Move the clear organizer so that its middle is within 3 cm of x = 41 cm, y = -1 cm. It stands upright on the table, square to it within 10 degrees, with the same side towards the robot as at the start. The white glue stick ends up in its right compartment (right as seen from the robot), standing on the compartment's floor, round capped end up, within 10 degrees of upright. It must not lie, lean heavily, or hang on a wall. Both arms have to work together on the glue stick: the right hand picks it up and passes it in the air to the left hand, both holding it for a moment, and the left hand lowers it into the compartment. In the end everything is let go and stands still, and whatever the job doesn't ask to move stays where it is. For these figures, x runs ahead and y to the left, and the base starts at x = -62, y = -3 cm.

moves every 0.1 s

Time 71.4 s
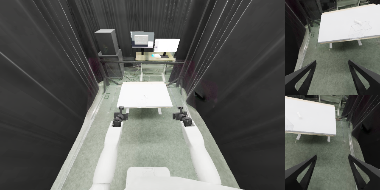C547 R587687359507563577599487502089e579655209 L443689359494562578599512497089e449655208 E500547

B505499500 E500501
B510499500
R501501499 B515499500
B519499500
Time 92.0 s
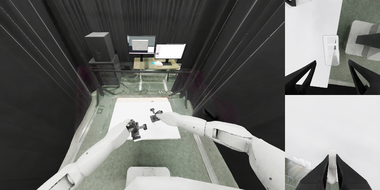C547 R529711353478594526592512536020e620616277 L491696313521598504518500402089e410638228 E500547

R503495495499504503500 L501509501
R507491489497508505500 L502521501500498500500
R510491482495510506500 L503530500500497500500e525515483
R512491476495512507500 L505535498499497499500e530517481
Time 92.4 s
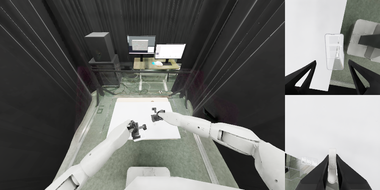C547 R530706351473593526594520526020e623616274 L490703315520598506520502402089e414641226 E500547

R513490476495513506500 L510537494498497498500
R512489476494513507500 L511531493
R511488477494513508500 L506524497
R511488479495512507500 L505515499e518507493
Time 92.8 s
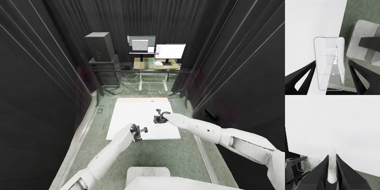C547 R534700343467591525594533504020e632616266 L493716314521598505522500402089e423646221 E500547

R511491480495511506500 L504507501e516506493
R509494483496508504500 L502503501
R507495486497506503500 L505503495499500500494
R505495489498505503500 L502502496499500500494
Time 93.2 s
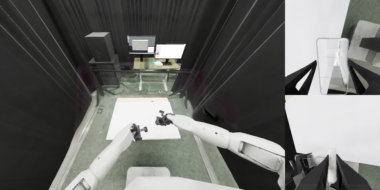C547 R537697338464590525592539491020e638616260 L493717315521598505522501403085e427647220 E500547

R504495490498505503500 L500500498500500500488e509502494
R504496491498504502500 L500500499500500500488e511503492
R504497491498504502500 L503500497499500500488
R503497492498504502500 L503500497499501500488
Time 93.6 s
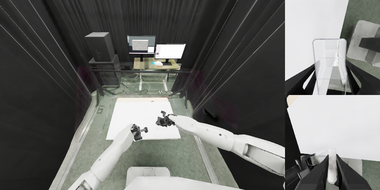C547 R538695336463589525590542486020e640615258 L494718314521598505522500402068e429648219 E500547

R503497492498504502500 L498499501500500500488
R503498493498503501500 L497499502500499500488e511503492
R502499495 L498498501500500500488e511503493
R501500497 L504498499500500500494
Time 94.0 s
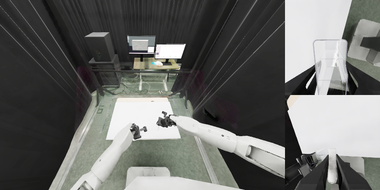C547 R539694334462589525588543481020e641615256 L492718315520598506523501403060e431649218 E500547

R500500497 L505499496500501499494
R500500497 L500498500500500500494
L498499500500500500504
L498499501
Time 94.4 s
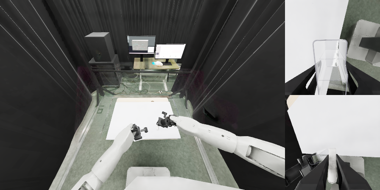C547 R539694333462589525588543481020e642615256 L494718314521598505522500402060e432649217 E500547

L499498501
hold
hold
R500499500500501501500 L499496501
R499499500500502502500 L500492502
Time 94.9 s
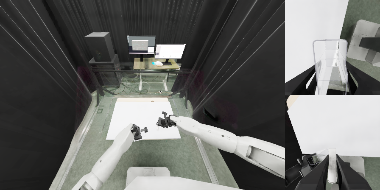C547 R539694333462589525588543480020e642615255 L494718314521598505522500402060e432649217 E500547

R499498500498505503500 L502488512500501500500
R499498500497507504500 L505485521500502500500e510501517
R499498500498507505500 L507487535501503501500e517501528
R500499499498507505500e498509486 L511490543502504500500
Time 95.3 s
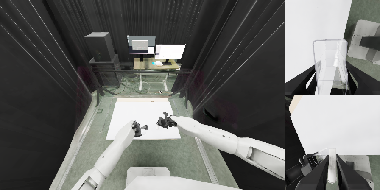C547 R539693334460588526583547471020e642616254 L495715321521598503519499402060e435650223 E500547

R500500498498506504500e497511486 L512492537502504499500
R498502495497506503500 L509493535501503499500
R497504492496505503500 L509495536500504500500
R497500497498505504500 L509497532500504500500
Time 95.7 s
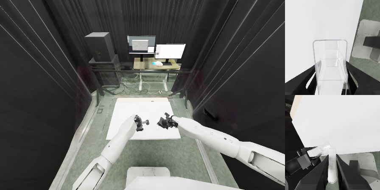C547 R540694333459587527579549463020e642618250 L497716332521598502514499401060e440649234 E500547

R497498501499506504500e495510488 L512493537501504499500
R498497501498506504500e493513485 L512493539501504499500
R496501496497505504500 L510494535
R494504492497505504500 L511493535501503500500
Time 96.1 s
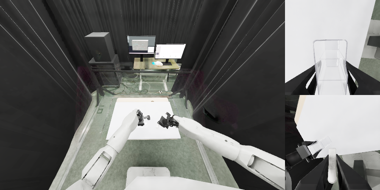C547 R541693334457585529572552455020e640622245 L501715346520598501508500400060e447646248 E500547

R495502496497506504500 L512494537500505499500
R496499499498505504500e492512487 L511494535500504499500
R497497502498506505500e490515483 L511493535501503499500
R495500497497508505500 L512496535501503499500
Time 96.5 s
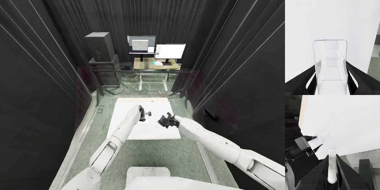C547 R541692337455583532565555448020e638625241 L504715357520598500502499400060e452643258 E500547

R494505490495508505500 L509502525
R495503493496508506500 L509503514
R497498499497508506500e486516480 L506503506
R498497502497509506500e482519477 L502504501
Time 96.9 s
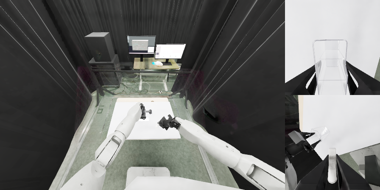C547 R542692335453582533553556437020e636629235 L506717364521598500501500400060e458640265 E500547

R494500497496509506500 L501501500500501499523
R490506489495507506500 L501498501500501499523
R493503492496508506500e481516478 L501497501500500500516
R498498500497509506500e477519475 L501497501
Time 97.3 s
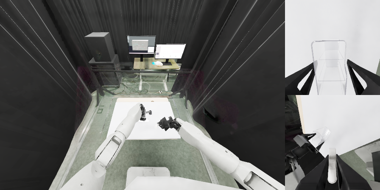C547 R540694333451580533543556429020e632634229 L506718363521598500500500400082e458640265 E500547

R495499498497509506500 L499490502
R490503492496508506500 L497482502
R493502493496507506500e476515479 L495471499502500498500
R497499499497508505500e472517477 L490465496503499498500
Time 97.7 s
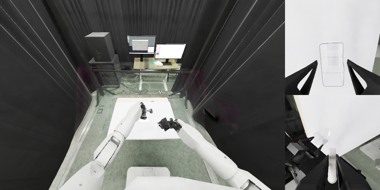C547 R541693334450578538528556422020e624640221 L508709364523597502499502400082e455640263 E500547

R494499499499505504500 L489477496
R489502492498502503500 L491484487505499496500
R495500497498502502500e481509488 L493481479509499492500
R494498502e475511491 L497479469512499490500
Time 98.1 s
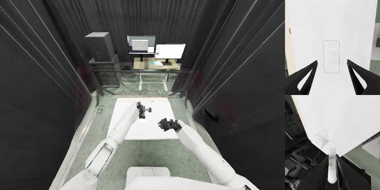C547 R540694333450578537524554419020e618644217 L506700362529595510501511401082e448643256 E500547

R485498504 L491486468511498491500
R483500498 L493494477507499494500
R482498504 L496492476508500493500
R478498510e473508506 L497483477512499491500
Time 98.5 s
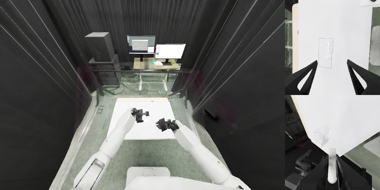C547 R535694333449578537523554419020e611647216 L503694352540588526506526404082e440648238 E500547

R472497515e466510510 L498476474513499489500
R473494510 L497492475507500494500
R473495508 L495495473507499494500
R475497511 L496486476510499491500
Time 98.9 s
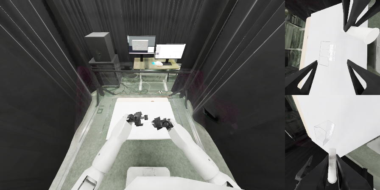C547 R525694336448577537523554419020e602650219 L502691345548580537510537407082e436650224 E500547

R476497514 L497479476512499490500
R477494512 L496492476507500494500
R479495508 L498496479505500495500e490496473
R484497507 L499492485505500495500
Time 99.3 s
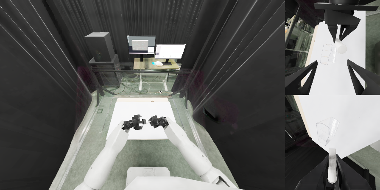C547 R518694340448577538523555419020e597651223 L501684336556567548516548414082e433650208 E500547

R487498507 L498490489505500496500
R488497506e487501504 L497492491504499497500
R489496506e488501503 L499494491503499497500
R490497504 L500496492
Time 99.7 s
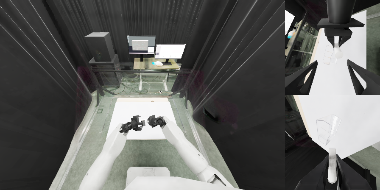C547 R514694341449577537523554419020e593651225 L500680335559562553519553417082e432649204 E500547

R492497504 L499497493502500498500
R493497505 L499495494503500498500
R492497505 L498494494503500498500
R493496505 L499497493
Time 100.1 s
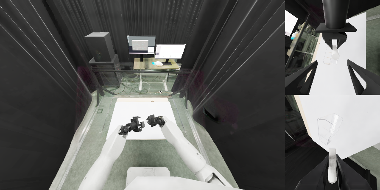C547 R512694342448577538522555419020e591652226 L500679332560558555521555419082e431649200 E500547

R495496503 L499499496
R497497502 L499498499
R499498502 L499498501
R498498502 L499498501
R498498502 L499498500
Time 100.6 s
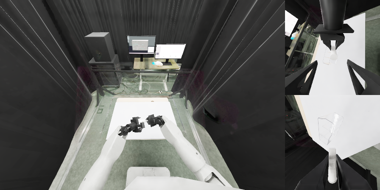C547 R512694343448577538522555419020e591652226 L500679331560558555521555419082e431648199 E500547

R498497502
R499497501
R500498501
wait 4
L502502502501500499494
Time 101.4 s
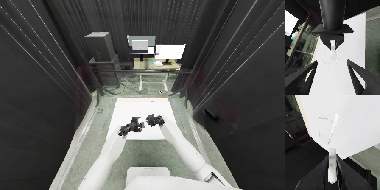C547 R512693343448577538522555419020e591652227 L500679332561557555521555419081e431648199 E500547

L503505504501500499494
L507512506500500500488
L507515508500499500488
L509510508500500500488
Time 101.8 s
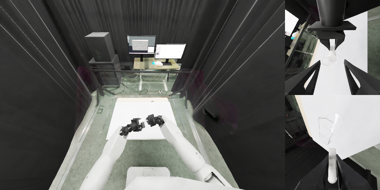C547 R512693343448577538522555419020e591652227 L501683334561557556522555420064e432649200 E500547

L508507507500500500488
L506506506500500501488
L504506506501500501489
L506506505500500501494
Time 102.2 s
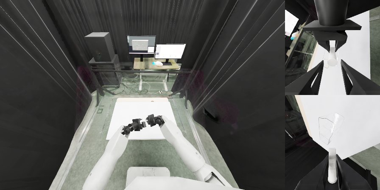C547 R512693343448577538522555419020e591652227 L503686336561556556522556420046e434650202 E500547

L505506504
L505504504
L505504504
L503503503
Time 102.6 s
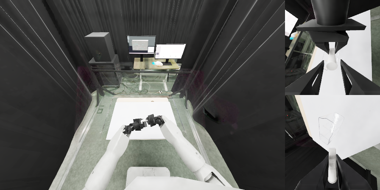C547 R512693343448577538522555419020e591652227 L505687337561556556522555420045e436650204 E500547

L501502502500500500494
L500501501501500501494
L500501501500500501488
L500500500500500501488
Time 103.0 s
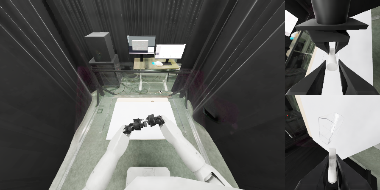C547 R512693343448577538522555419020e591652227 L505688338561556556522556420031e436651204 E500547

L500500500500500501488
L500500500500500500488
L501499500500500500488
L501499500500500500488
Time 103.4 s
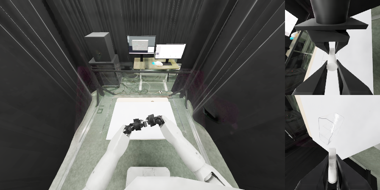C547 R512693343449577538522555419020e591652227 L505688337561556556522556420024e436651204 E500547

L500499500500500500494
L500499500500500500494
L500499500500500500494
L500499500500500500504
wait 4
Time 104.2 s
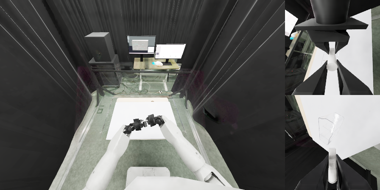C547 R512693343449577538522555419020e591652227 L505688337561556556522556420024e436651204 E500547

R500499500501500500536
R500499500500500500536
R505496498500500500525
R510493497500500500506 L500498500
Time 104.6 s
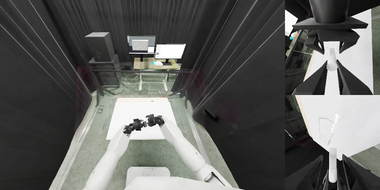C547 R512693343448577538522555420055e591652227 L505688337561557556522556420024e436651204 E500547

R521489494500500500506 L502498503498500502500
R533488492500500500506 L503499506496500504500
R527495493 L503497506498500503500
R527499492499500499506 L503496511496500505500
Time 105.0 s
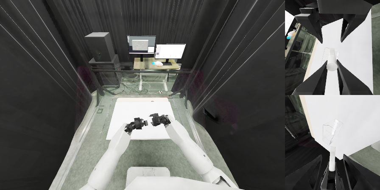C547 R522688342449576540522556420061e598651223 L506688339558562553519553417024e437651208 E500547

R530497490499500500505 L504500513491500509500
R526497489 L506498514492500508500
R532498490499500499506 L506491521494500508500
R535497490499500499506 L505495519491500510500
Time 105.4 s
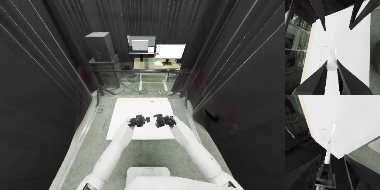C547 R531686339448576539521556420067e604649219 L508690343549575543512543411024e439651219 E500547

R529497490 L505496517492500508500
R530498489 L506494521492500509500
R533497489 L507497520489500512500
R524498490 L506497516492500509500
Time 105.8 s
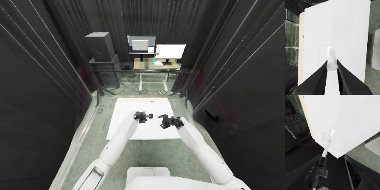C547 R543684336448576539521556420069e612647215 L511691348538587531506531405024e442649234 E500547

R521500493 L506491523494500508500
R515499494 L505495521491500510500
R508498495 L505500514492500508500
R503500495 L506493520493499508500
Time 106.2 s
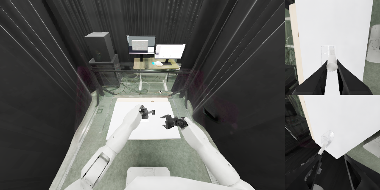C547 R548684335448576539521556420069e615645213 L513691354527594520502521402024e446646248 E500547

R501500497 L506494519491500510500
R500500498 L505498516492500509500
R501500498 L506493518495499506500
R501500498e496501497 L504494514495499506500
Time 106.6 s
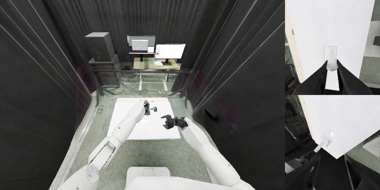C547 R548684335448576539522555420069e615645213 L515690359515598510501510401024e451641261 E500547

Re496501497 L503499509494500506500
L503497509495500505500
R499499500 L503497508496500504500
R500498501 L503496509497500504500
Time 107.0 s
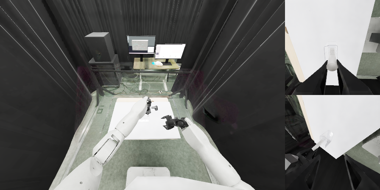C547 R549685334448577538522555419069e615645212 L516691362508600503500503400024e454637268 E500547

R500498501 L503497508496500504500e504486519
R499498500 L502498506497500503500e501488516
L500496504
L499496503
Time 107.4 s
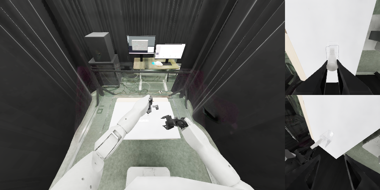C547 R548684334448577538522555419069e615646212 L517691364504600501498501400024e456634273 E500547

L500498499
L500498499
hold
hold
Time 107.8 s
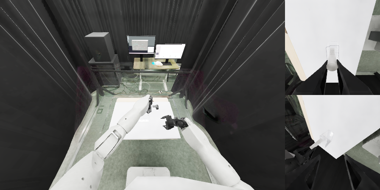C547 R548685334448577538522555419069e615646212 L517690364504600500499501400024e456634273 E500547

hold
hold
L498503499500499499506
L496507498500498499500
L495519497500498499500
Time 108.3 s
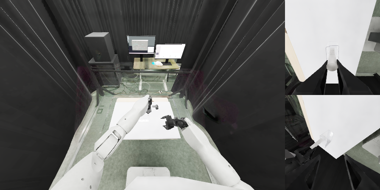C547 R548685334448577538522555419069e615646212 L516692364506600501501501400024e456635272 E500547

L495528496500498499500
L496535495
L500538495
L504536496
